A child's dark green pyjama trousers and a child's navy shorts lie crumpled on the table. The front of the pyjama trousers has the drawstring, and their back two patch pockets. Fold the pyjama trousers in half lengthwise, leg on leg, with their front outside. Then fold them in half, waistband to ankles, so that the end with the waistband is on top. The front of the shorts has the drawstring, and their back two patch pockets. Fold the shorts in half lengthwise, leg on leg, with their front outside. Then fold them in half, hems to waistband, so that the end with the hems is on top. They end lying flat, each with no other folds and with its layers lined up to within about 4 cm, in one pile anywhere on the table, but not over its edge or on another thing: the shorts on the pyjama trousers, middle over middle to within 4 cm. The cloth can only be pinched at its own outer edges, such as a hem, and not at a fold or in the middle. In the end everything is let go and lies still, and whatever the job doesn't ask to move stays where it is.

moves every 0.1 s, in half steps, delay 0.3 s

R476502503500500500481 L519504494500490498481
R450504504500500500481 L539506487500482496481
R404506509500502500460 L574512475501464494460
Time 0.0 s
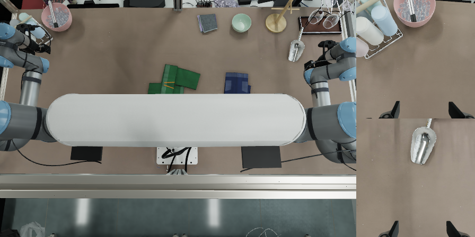C579 R698832389499600502600501498087 L296818413499599515600500507088

R366510511498502500460 L603518466501452492460
R330512513498502500464 L632522457503438490466
R305514516498504500473 L651526450503428488473
R290516516498504500483 L663528445503422488485
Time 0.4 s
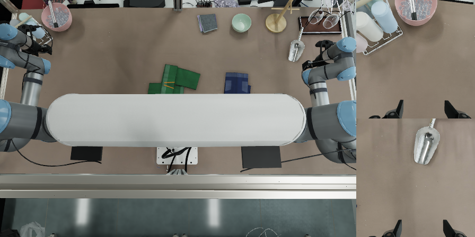C579 R693832390499600502600501498072 L301818411499599514599499514072

R281516519498504500494 L671530442502418486494
R275518518 L673532442502418486500
R273518518 L674532442502418486500
R273520518498502500500 L674534442502418486500
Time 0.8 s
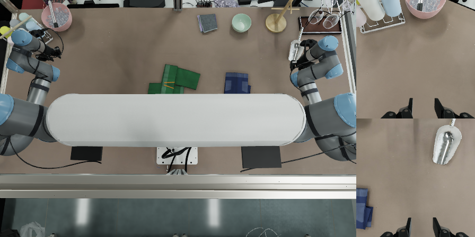C579 R671834392499600501600501496042 L317822406499599515591494541043

R273522518 L676534441502416486500
R273522518498504500500 L676536441502416484500
R272524516 L674536442502416484500
R272526516 L674538440502416484500
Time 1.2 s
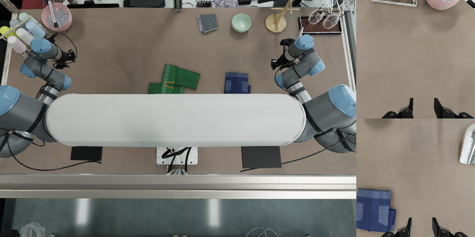C579 R644837395499600501600501495041 L338826399500599516571489569042

R272528516498504500500 L674540440502416484500
R274530516 L676542441502418484500
R274530516498504500500 L676544441502418484500
R276534516 L676546441502418484500
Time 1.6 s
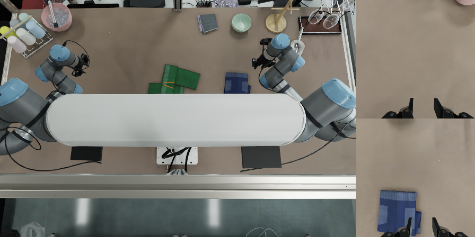C579 R617840397499600500600501494041 L359830392500599516542485590042

R276536516498504500500 L676546441502418484500
R277538518498504500500 L674548442502418484500
R277538518498504500500 L674550442502418482500
R277540518498504498500 L674552440500418482500
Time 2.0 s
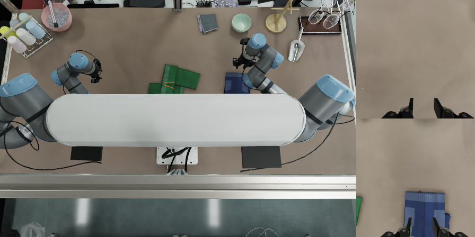C579 R590843399499600499600501492041 L380836385500598517508483598042

R276542516498504498500 L674554440500418482500
R276544516498504498500 L674556440500418482500
R276546516 L674558440500418482500
R276546516498504500500 L673560442500418484500
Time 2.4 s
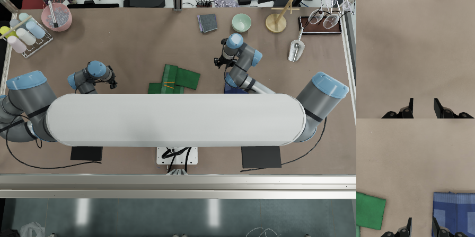C579 R564848402499600498600501491041 L401842379501598518473483595042

R276548516 L673562442500418484500
R277548518498504500500 L673562442500418482500
R277548518 L673564442500418482500
R277550518498504500500 L672564440500418482500
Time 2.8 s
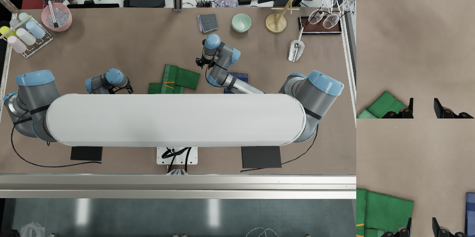C579 R537853404499600498599500489041 L421849372502598519442486580042

R276550516 L672564440500418482500
R286548514498504500500 L665562443500422484500
R294546514 L657560446500424484500
R324540512498504500500 L634552454500436486500
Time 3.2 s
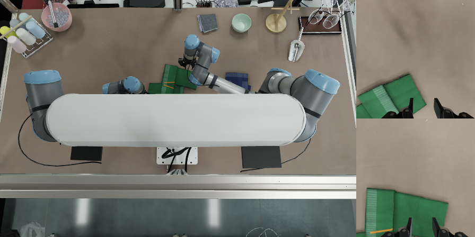C579 R511860406499600497599500488041 L442857365503598520417491556042

R352534509 L614544461499446488500
R398522506 L579530473499464492500
R436514503 L550520482499478494500
R464506500 L527510491500488496500
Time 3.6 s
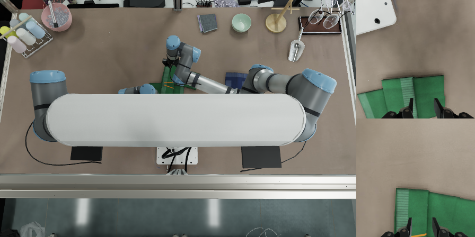C579 R484866408499600496599500486041 L462865358503598521403498524042

R482504500 L513506494500494498500
R490502499 L508502497
R494500499 L504500500
R496500498
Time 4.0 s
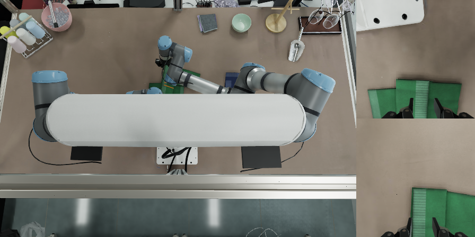C579 R477868409499600496599500485041 L468867356503598521401500516042

hold
hold
hold
hold
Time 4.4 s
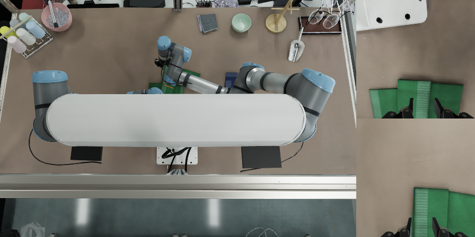C579 R476868409499600496599500485041 L468867356503598521401500515042

hold
R499518512500502500500 L491520513
R497538525500504500500 L481540526500504500500
R497552530 L476556533
R496560535500506498500 L474564535500506502500
R497554529 L479558527
R501548522 L486552518
R500532514 L491536511
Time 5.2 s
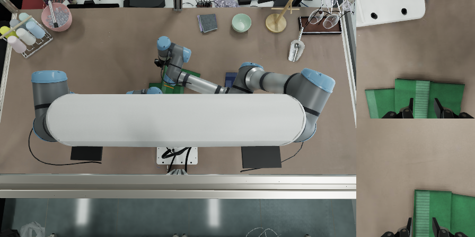C579 R476871410499600496599500484041 L467871358504598521401500516042

R501520508 L495524507
R500512504 L496514502
R500506502 L496506502
L498504500
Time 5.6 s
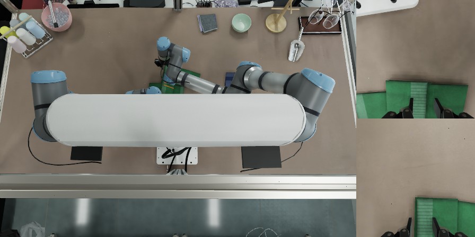C579 R475877413500600496598499483041 L465877361503598521402500518042

L498500500
hold
hold
R500502500 L500500500
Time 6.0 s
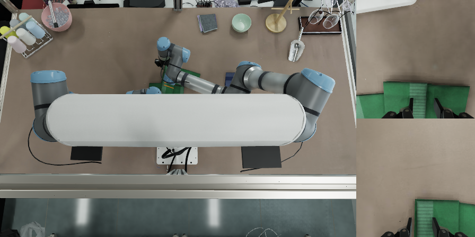C579 R475878413500600496598499482041 L465878361503598521402500518042

R500504500
R500506500 L500504500
R500506500 L500504500
R500504500 L500504500
R500506500 L500506500
R500506500 L500508500
R500506500 L500510500
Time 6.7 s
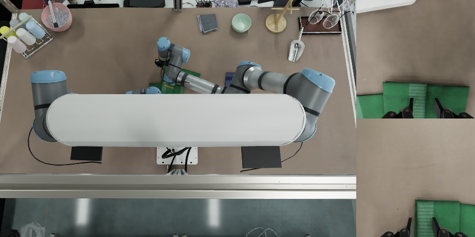C579 R475879413500600496598499482041 L465878361503598521402499518042

R500508500 L500510500
R500506500 L502508500
R500506500 L502506498
R500500500 L500500500
